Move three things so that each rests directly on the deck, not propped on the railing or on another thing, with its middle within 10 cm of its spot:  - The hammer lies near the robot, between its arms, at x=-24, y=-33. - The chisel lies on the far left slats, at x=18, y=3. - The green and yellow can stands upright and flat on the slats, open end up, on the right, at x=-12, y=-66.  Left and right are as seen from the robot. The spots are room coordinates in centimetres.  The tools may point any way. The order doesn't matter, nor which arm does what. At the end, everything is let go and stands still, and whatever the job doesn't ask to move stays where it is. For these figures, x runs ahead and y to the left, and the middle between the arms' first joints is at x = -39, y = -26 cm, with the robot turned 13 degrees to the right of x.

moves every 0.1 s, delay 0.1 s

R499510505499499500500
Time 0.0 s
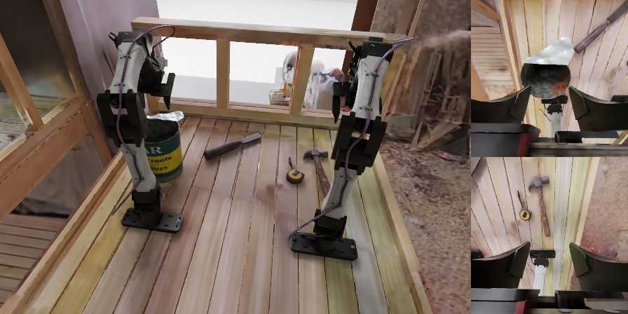C538 R590620454508591540599497487087 L429623487510590542599495487087

R498519509498499500500
R497530515497498500500
R496533519498497500500
R496533522500497500493
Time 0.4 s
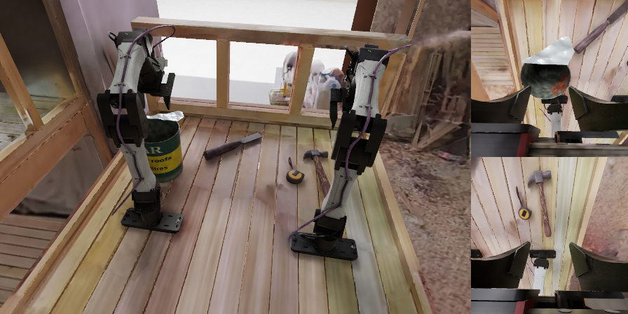C538 R589628456505593536599498490087 L429623487510590542599495487087

R497534524500498499493
R497534526500498499493
R497535527500498499500
R499537526499498499500
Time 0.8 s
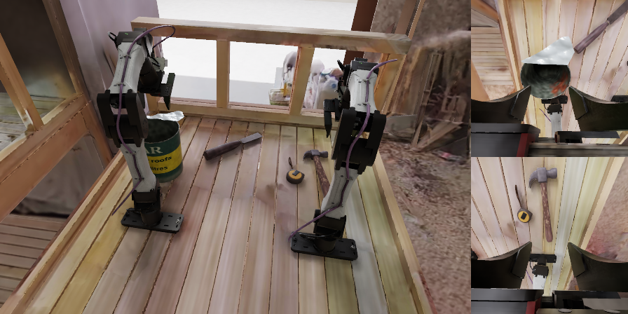C538 R587640461503594533600499494079 L429623487510590542599495487087

R499538525499498499500
R499538525498498499494
R498538525498498499494
R498539525498498499494
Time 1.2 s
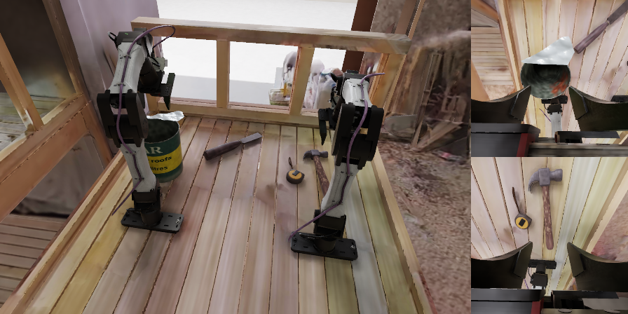C538 R586652468501596529600500497075 L429623487510590542599495487087

R497539523498498499500
R498527517
R499524515499499498500
R499521514499499498500
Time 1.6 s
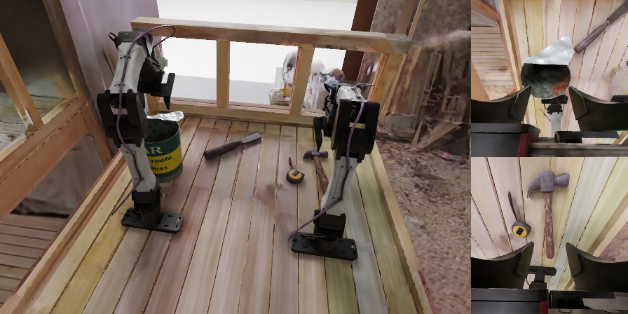C538 R585663473499596526600501500071 L429623487510590542599495487087

R499523513
R499521509497499499500
R499518506497500499495
R499515505498500499495
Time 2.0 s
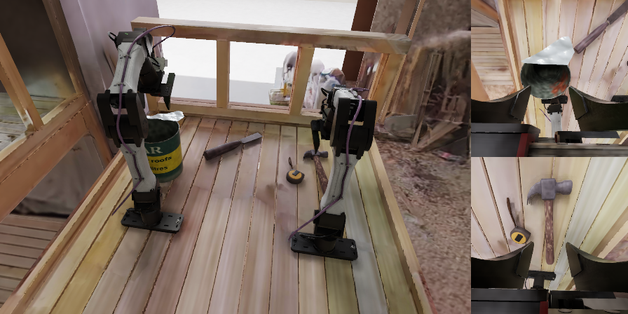C538 R585669477499597526600501501071 L429623487510590542599495487087

R499515505
R499515504498499499500
R498515503497499499500
R498514503497499499500
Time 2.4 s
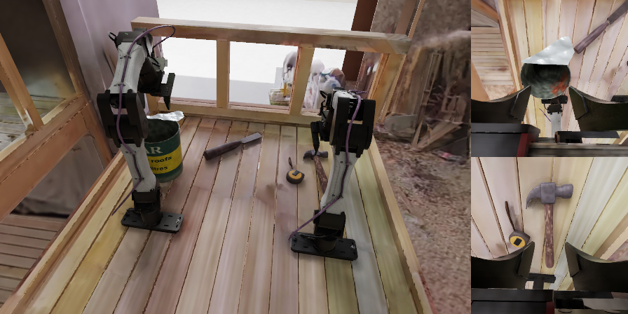C538 R585671479499597526600501502067 L429623487510590542599495487087

R497514502497499499500
R498512501497499499500
R499509500497500499500
R499508499497500499500
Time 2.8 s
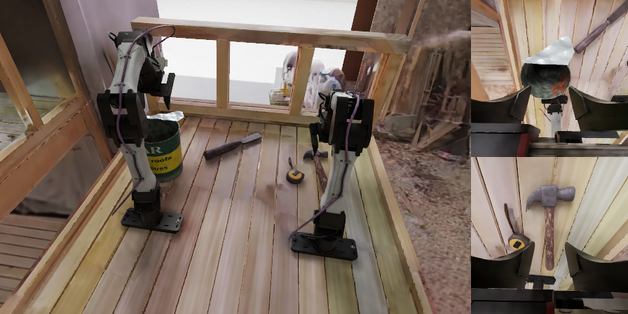C538 R584674480498597525600501502067 L429623487510590542599495487087

R499506498
R499505498
R499505498
R499505498
R500505498
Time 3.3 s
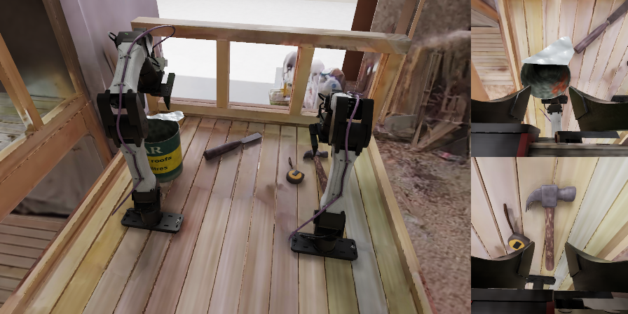C538 R584674480498597525600501503067 L429623487510590542599495487087

R501503498
R501502498
hold
hold
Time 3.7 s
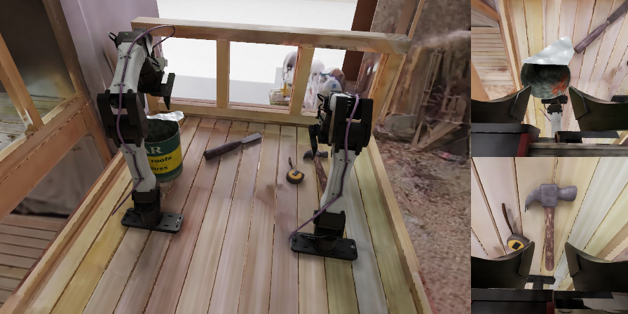C538 R584675480499597523600500503067 L429623487510590542599495487087

hold
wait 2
R499510494
R498520489
R498528488500500500494
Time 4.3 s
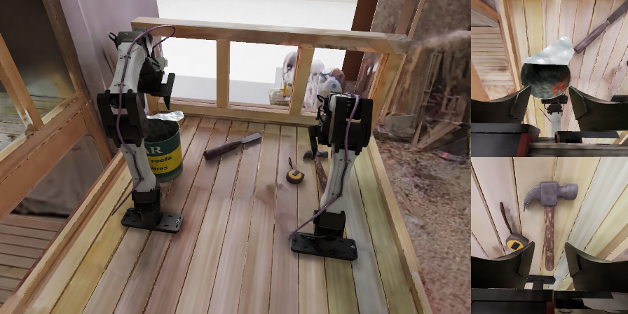C538 R584678479499598521600500503067 L429623487510590542599495487087

R499525493504500499494
R502518504507500499493
R503513510508500498500
R503507514509500498500
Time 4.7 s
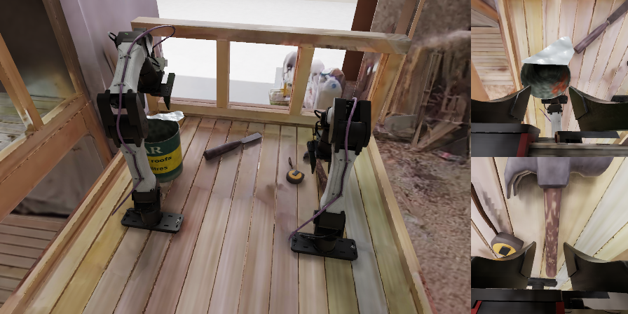C538 R583690472498599516600502503060 L429623487510590542599495487087

R503507513507500499500
R502504510505500499500
R502500509504500499495
R502499507503500500500
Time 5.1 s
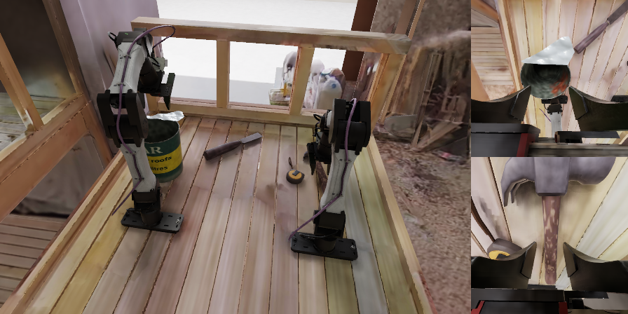C538 R583692474499598521600500503058 L429623487510590542599495487087

R501499505
R501499504
R501499504
R501499503
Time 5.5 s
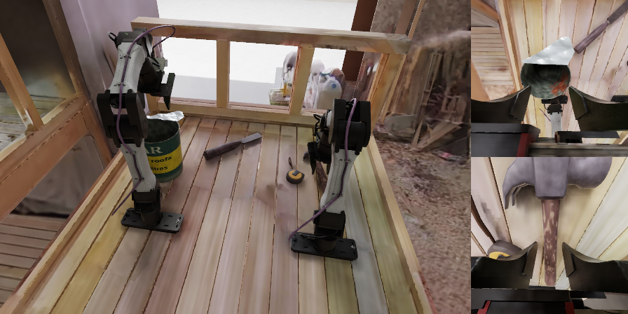C538 R583692475499598522600500503054 L429623487510590542599495487087

R501499503501500500460
R501499502501500500460
R500499501501500500461
R499499501501500501469
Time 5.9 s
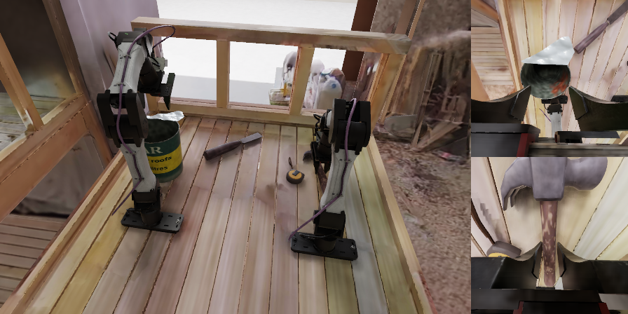C538 R584692475500598522600499502032 L429623487510590542599495487087

R499499501501500501469
R500499501501500500469
R500491501
R500482501
R500470501
R500457501
R500444503
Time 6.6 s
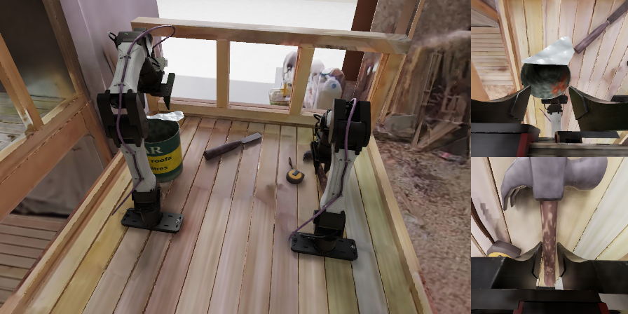C538 R583692475500598521600499502032 L429623487510590542599495487087

R501435505503500500490
R500444504504500500490
R500455500504500500490
R498466495503500500490
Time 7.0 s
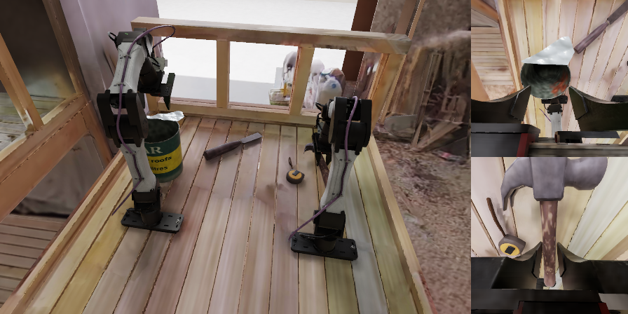C538 R584683477500598520600500502032 L429623487510590542599495487087

R498470495503500500490
R499470499505500500490
R500469501506500499490
R500471503506500499490
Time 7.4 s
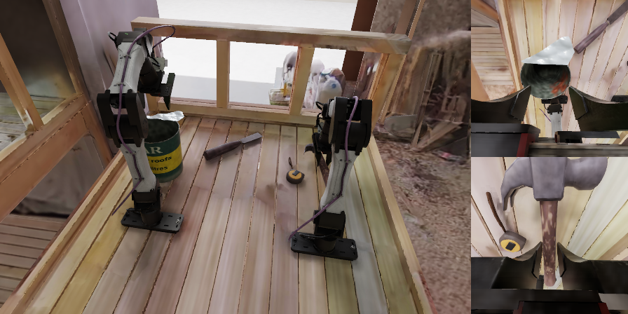C538 R584681475499598518600500502032 L429623487510590542599495487087

R500477504505499499490
R500488503503500500490
hold
R499504499
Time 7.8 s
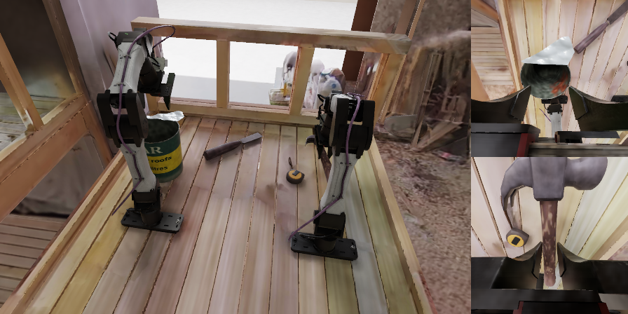C538 R584674476500597524600499503032 L429623487510590542599495487087

R500504500
R500504500
R500504501
R500504501
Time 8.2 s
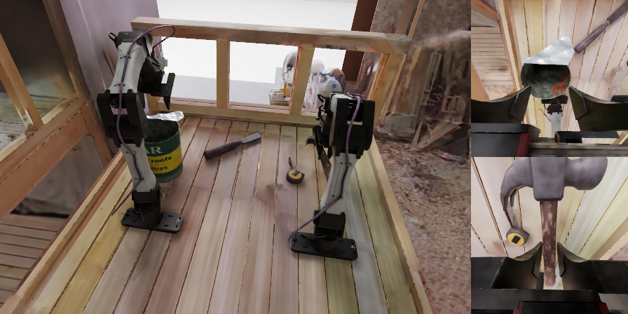C538 R583674475500597523600500503032 L429623487510590542599495487087

R500504501
R500504501
R500504501
R501504501
R491501497
R481498494500499500490
R470495488500498500490
R462491484
R460488481502499499490
R462486480
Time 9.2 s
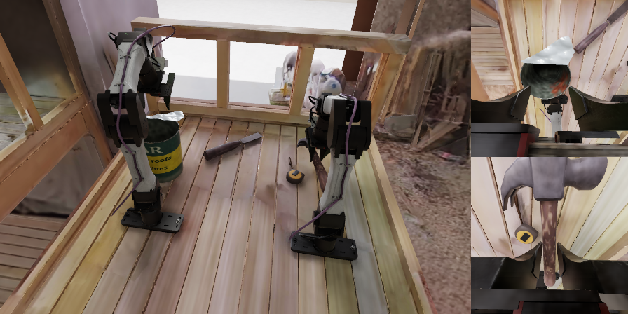C538 R573674473497598521600502507032 L429623487510590542599495487087

R464491478501501498490
R466495478500502497490
R467498477499502497490
R467499477499502497490
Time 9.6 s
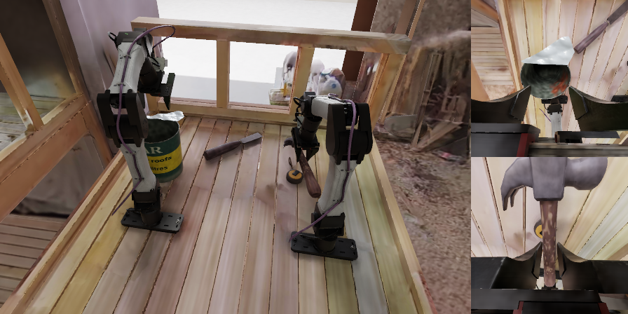C538 R559672469495597523599502511032 L429623487510590542599495487087

R468498477500502497490
R468498477500503497490
R469498477500503497490
R470498478500503497490
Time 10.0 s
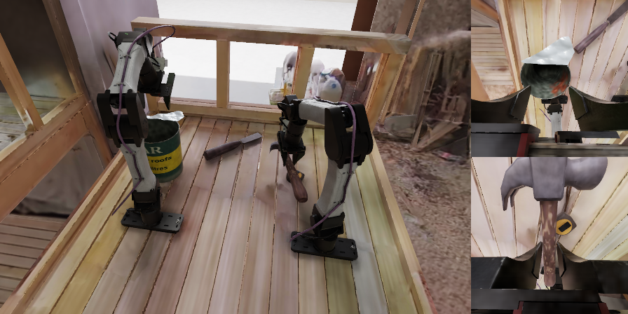C538 R546672463495597522599502514032 L429623487510590542599495487087

R470499477500503496490 L504503497505501499494
R471499477500503496490 L508506494510503498494
R471500477500503496490 L512506491515504497489
R472500478500504496490 L516498492521505496492
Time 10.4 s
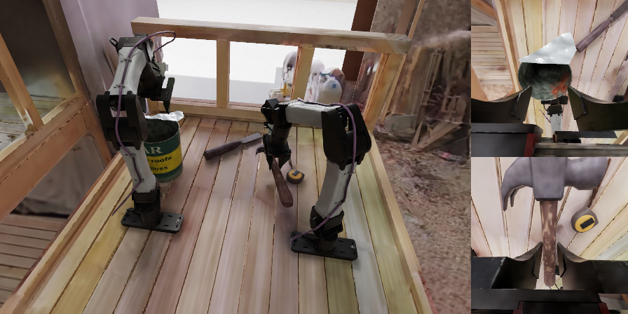C538 R532672458494597523599503516032 L429627485510590542599495487081

R473502480500504496490 L519495496524506495488
R472504481500503496490 L522497498524507494492
R474512485500503496490 L522498500523507493488
R475520488500503495490 L523497501523507493493
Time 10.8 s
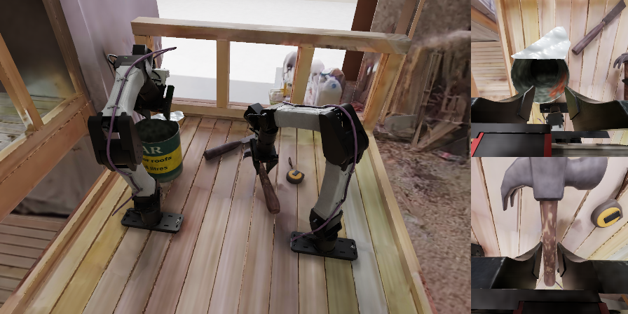C538 R520673451493597522598503518032 L432630479514581557598496482066

R482528493501504495490 L522495502523507493489
R488531498502504496490 L521493502522506493492
R494530502503504497490 L518491504519505493495
R498528503503504497490 L517490504517505494492
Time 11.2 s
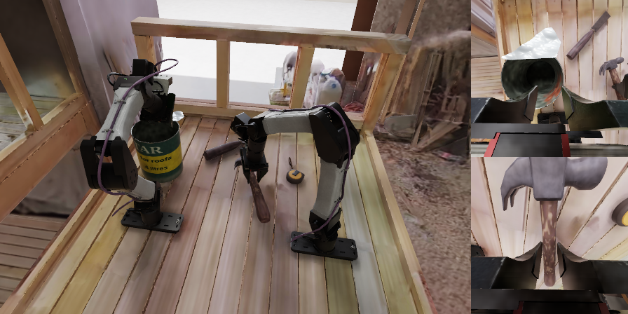C538 R513679447495598520598502518032 L437632476519570569597496476054

R499525504503503497490 L516491504516505494493
R499522504503502497490 L516492502514505494495
R500520503503502497490 L514491502513504495500
R501517502503501497490 L513489503512504495500
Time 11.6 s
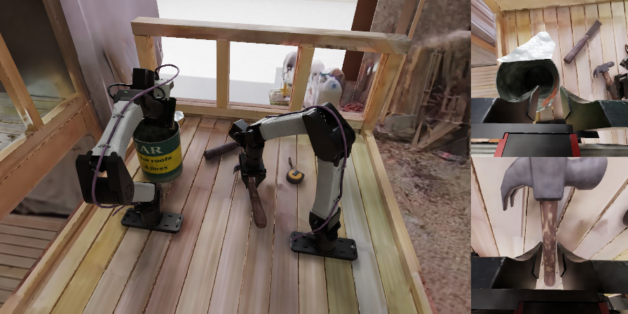C538 R512685447495598520599502516032 L439633475523562575596497473047

R502516501503501496490 L513490502512504495494
R503515501502501496490 L512492501512503495494
R503516502502501496490 L513492499512504495500
R504516501502501496490 L512491500512503495500
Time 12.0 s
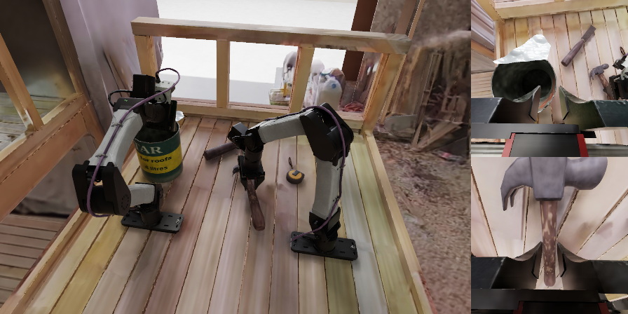C538 R511688447494598521599502516032 L441634474526556578596496471041

R505513501502501496490 L509489502510502496500
R505511501502501496490 L507488504509501497500
R505509501502501496527 L505488505507501497500
R505508501502501496527 L504489504506500498500
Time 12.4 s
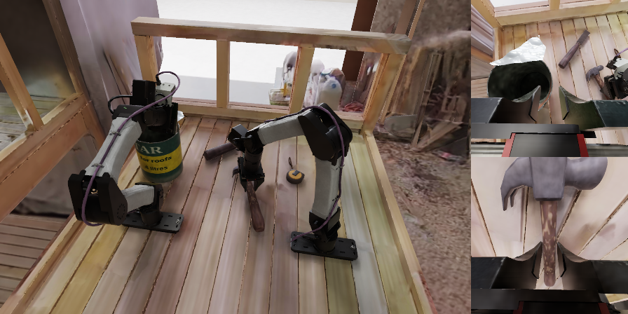C538 R511689447494597522599502516033 L443633473529551581595496468041

R505509500501501496524 L503489503505500498500
R507509499501501495500 L502489503505500498500
R507509498500501495500 L502490503505500498500
R507509497499501496500 L501492502504500499500
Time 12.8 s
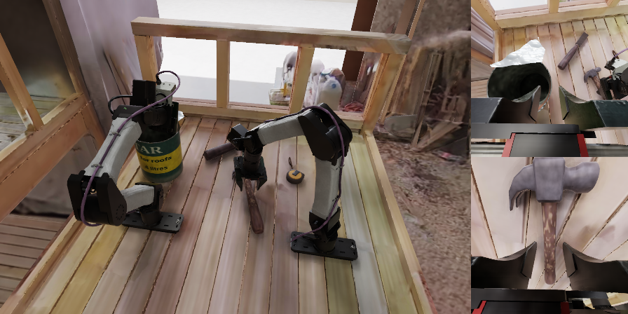C538 R511689448494597524599502515057 L444632474530549582595496468041

R507509496498500496500 L501496501
R505507496498500497500
R503504498
R501501498
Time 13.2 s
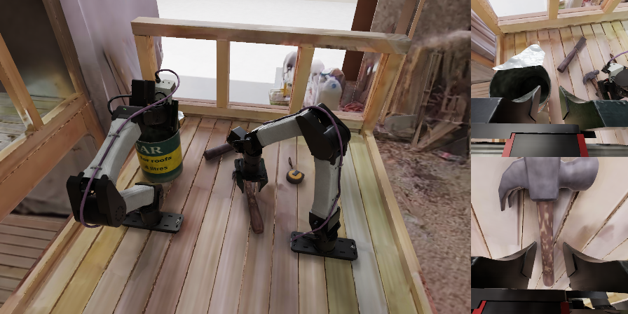C538 R512691448498597523599499515057 L445630474531546583594496467041

hold
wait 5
R501489499 L501508504499500500494
R501477499 L502516508499500500494
R500463500 L503524513500500500487
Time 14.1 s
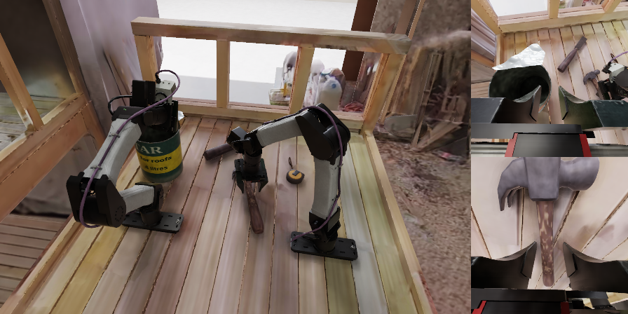C538 R512691447498597523599498515057 L444632474530547583594496467038

R498448502501501501500 L504527516501500499490
R501440502503502503506 L505523517502500499487
R507438499503503502506 L505518517503500499493
R523449494503504501509 L505512516503500499494
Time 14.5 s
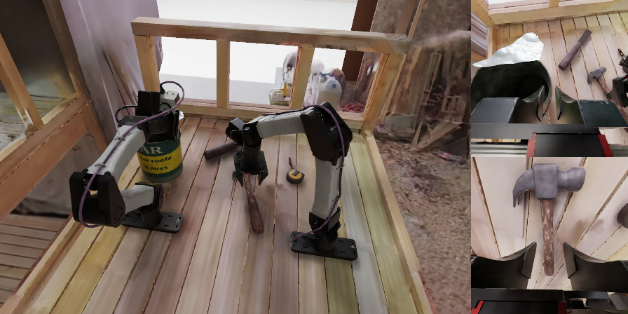C538 R512681448498597523599498514061 L445643477531549582594496467022

R535459492502505500505 L503510515
R546470489502505500507 L502508513
R552478489501505500505 L502509510
R554485487501503499508 L502507506
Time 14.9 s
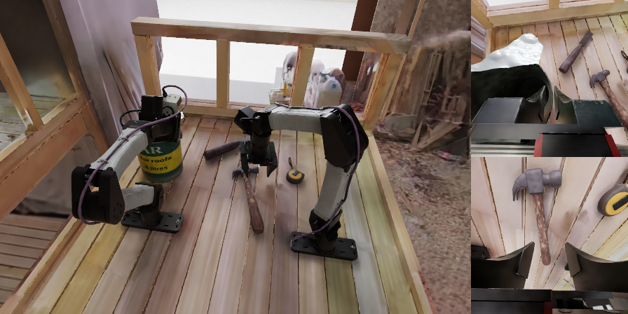C538 R519670446498597526600500509070 L446646481531546583594496467019

R551486488501502499505 L502504504
R549486488501500499507 L501503502499500500482
R547486488501500500505 L500504502499500500482
R546487486501499500507 L500504501498500500491
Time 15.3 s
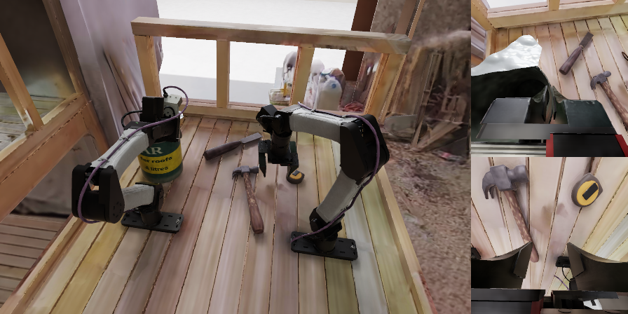C538 R535668444501596527600498502078 L447646482531545584594497467010

R545488484500499501505 L501505501498500500492
R538488485500498501506 L501505501498500500492
R532490486500497502500 L501505500
R518493489499495502500 L500497500
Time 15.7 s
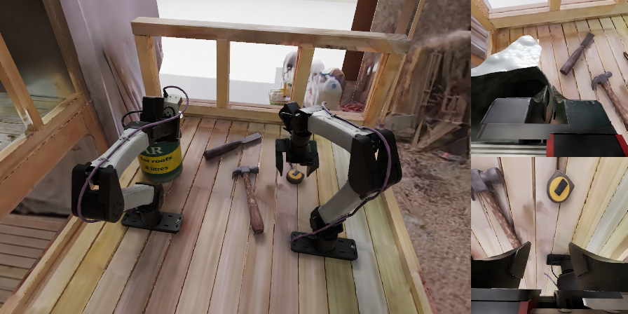C538 R550665442503596529600497497085 L446646482530545584595497468010

R508495491499495502500 L500490499
R501496493499495502500 L501481499
R499496495500496502500 L501474498
R499495495500497503500 L501469497
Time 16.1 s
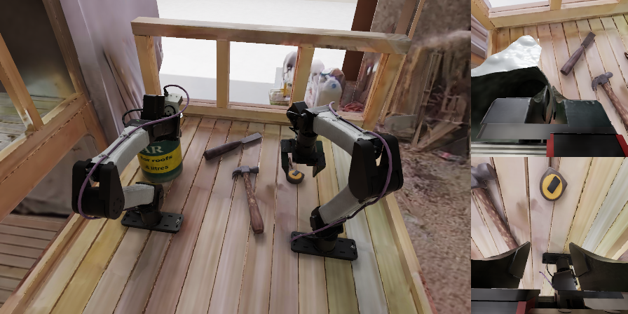C538 R553665440503596528600497499086 L446646483529547583595497468010

R499495495500497503500 L500466496
R500496496500498502500 L500466497503501499492
R500496497 L501465498505501499492
R500498499 L501463501507501499492
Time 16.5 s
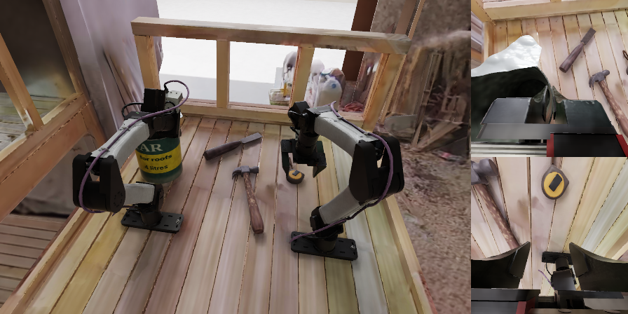C538 R553664439501596528600498501086 L446645482529553580595494470010

L501461503509502500492
R500499501 L501459504510502500492
R500498502 L501456505511502500492
R500499502 L500457505512502500492
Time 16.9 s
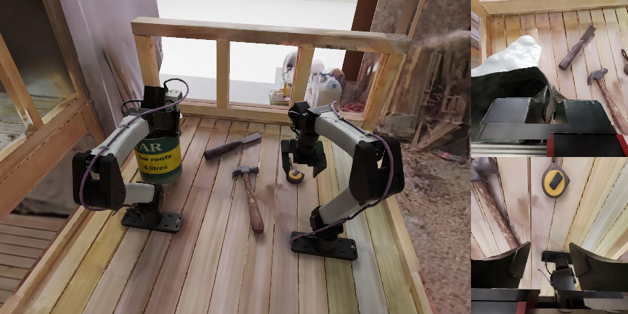C538 R553664439501596527600499502086 L446645481529556577595493470010

R500498502 L501457506513502500492
R500498502 L501459507514502500492
R500498502 L500458508514502500492
R500498502 L500458509515502500492
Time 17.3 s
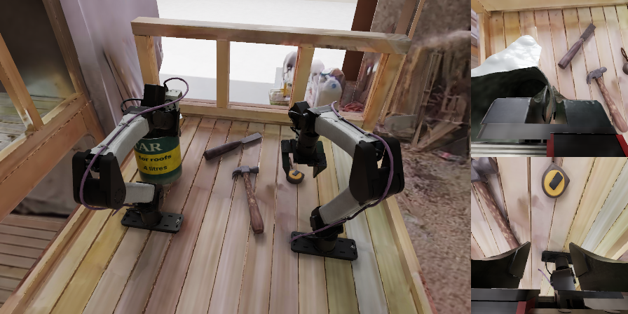C538 R553664439501596527600499502086 L446644480529558576595492470010

R500499502 L501458509515502500492
R500498501 L501462508514502500492
R500499501 L500469507512501501492
R500499501 L499478506509501501492
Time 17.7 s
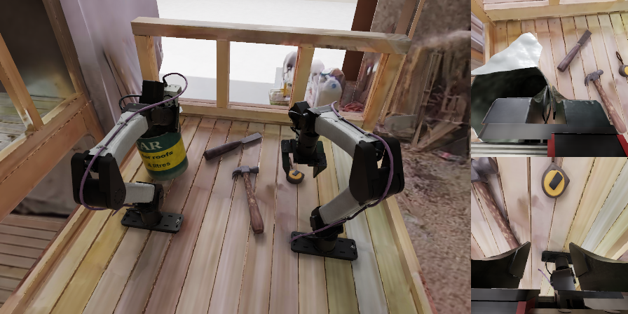C538 R553664439501596527600499502086 L447638481530553579595492469009

R500499501 L498486505506500501493
R499499501 L498493504504500501493
R500499501 L499496503
R500499501 L500497502
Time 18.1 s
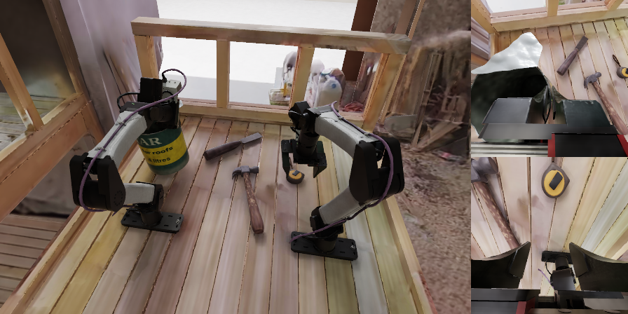C538 R553664439501596527600499502086 L447634481531549581594495467009

L500498502
hold
hold
hold
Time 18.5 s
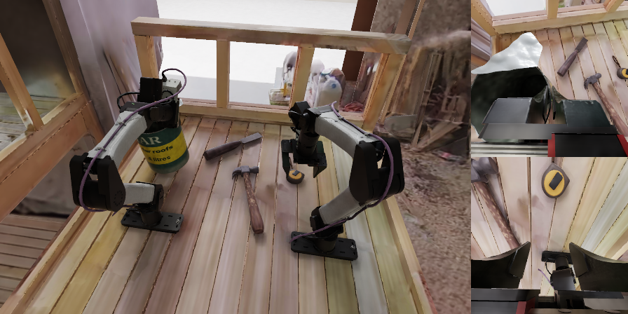C538 R553664439501596528600499502086 L447634482532548582594495466009

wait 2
R510497498501505500500 L510496498500502500493
R520494496501509500500 L520492496500506500493
R531492493502514499500 L532487493501509500493
R537492489501516498500 L539484492500511499493
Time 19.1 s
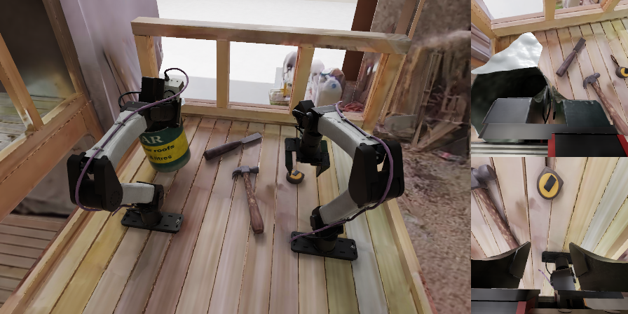C538 R557662439502595530600500494086 L451632481535547581593497462009

R539492487500516498500 L540489492498510499493
R540492486499516497500 L539494492496509500493
R539492485498515497500 L539499492496508500493
R538492485498514497500 L539501491497508500493
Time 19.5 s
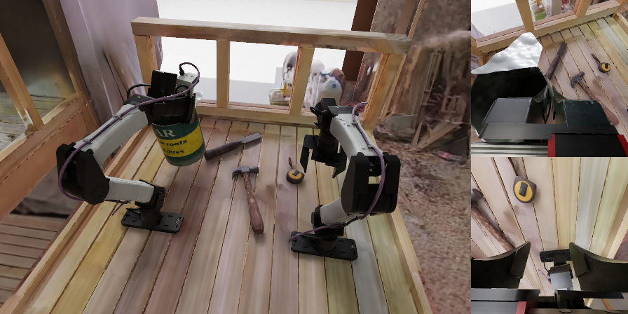C538 R570659436510595531596499472086 L466626478548544576585498447009

R538492484499514497500 L540503492497508500493
R537492484499513498500 L540502493498508500493
R536492483499513498500 L542501495499508500493
R535491484499513499500 L543499495500508499493
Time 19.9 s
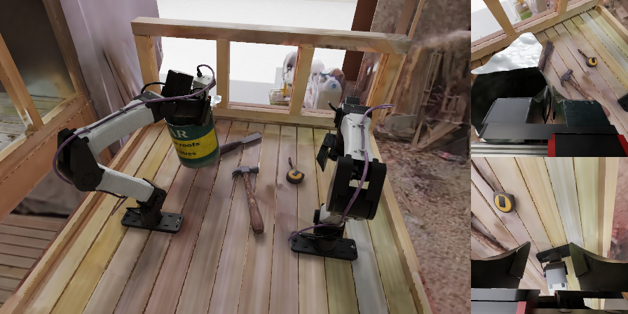C538 R584655432519594529588497452086 L480627474557547567577498436009

R533492484500512500500 L543499494500508499493
R532492484500512500500 L544499494500508499493
R531493484500512501500 L544499494500509499493
R531493485500512501500 L545500494500509498493
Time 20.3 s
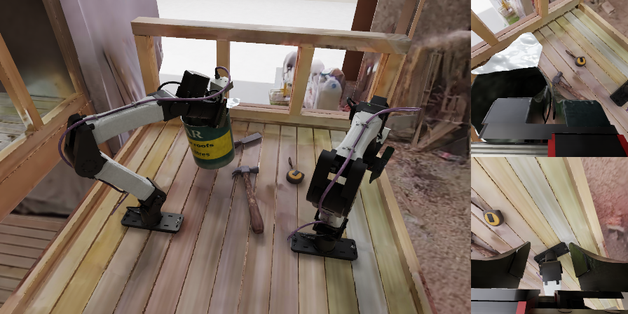C538 R597651426528593525576495435086 L495627470566547559568499426009

R532493485500512501500 L545500493501510499493
R531494485500512501500 L546500491501511499493
R531494484501512501500 L548499490501512499493
R531494483501512501500 L548499490501512499493
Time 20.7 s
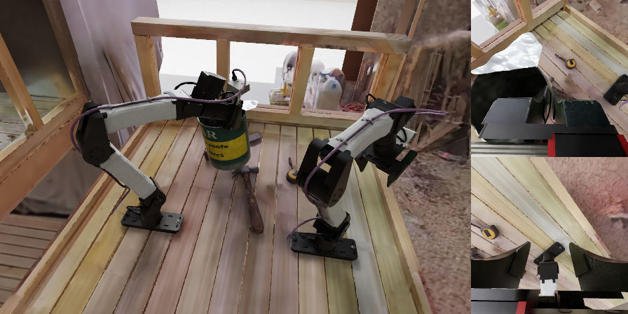C538 R608648419534592520561495421086 L508628468572546552559499419009

R532493483502512501500 L549499488501514499493
R533493483502513501500 L550500487501515500493
R533493482502513501500 L550500486501516500493
R533494482503513500500 L551501485501516500493
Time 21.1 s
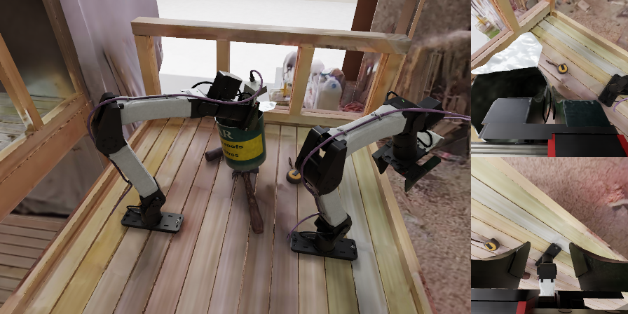C538 R619644411538591514544495410086 L523627465577545544550500413009

R531494483503512500500 L550502484501516500493
R531494484503512500500 L550502483501517500493
R527495489503509499500 L550502482501517500493
R523498492502507500500 L550502482501517500493
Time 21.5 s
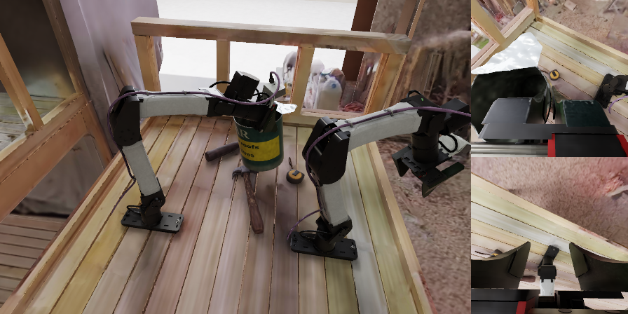C538 R628641403541591508528496404086 L538628462583545534538500407009

R515501498502504500500 L550503481501517500493
R512502502 L550503481500518500493
R508504504 L549504480500518500493
R508504504 L549505480500518501493
